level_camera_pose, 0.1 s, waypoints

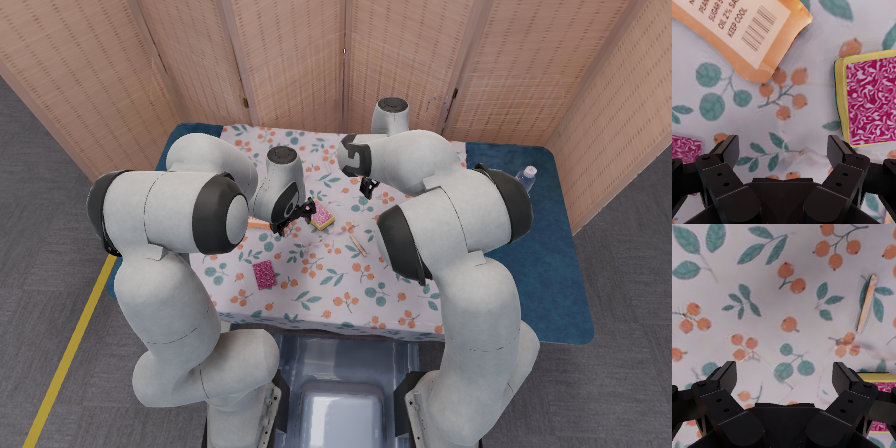R 129 969 698, 0 100 0, -76 0 -65, 85. L -126 1034 601, 0 100 -1, 85 1 52, 78. Camera 1105, 0 86 51, 100 0 0
R532742424500600500424500435085 L469758400500600499585501552078

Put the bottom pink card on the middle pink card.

R532742424500600500423499436085 L462757390500600500589500546078
